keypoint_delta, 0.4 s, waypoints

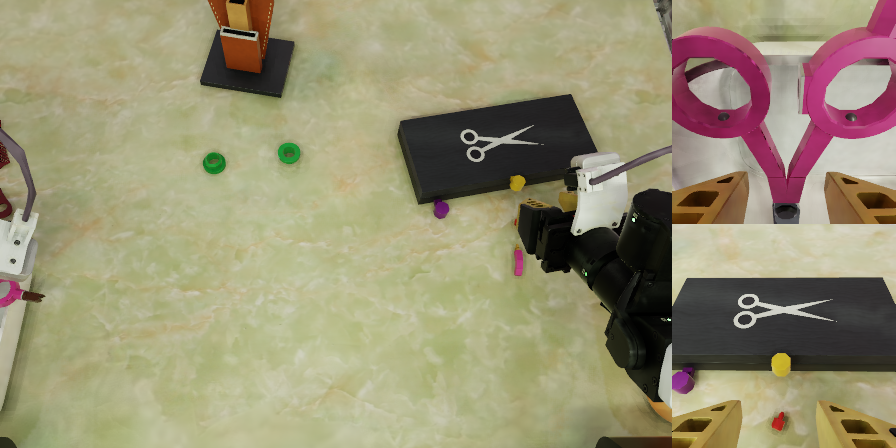R 276 618 318, -18 52 84, 98 0 21, 38. L -395 623 231, -17 99 -1, 1 -1 -100, 38. Camera 707, 3 91 42, 100 -4 0

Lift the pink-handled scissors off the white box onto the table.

R500500500496500499504500501 L500504500499500505499500496
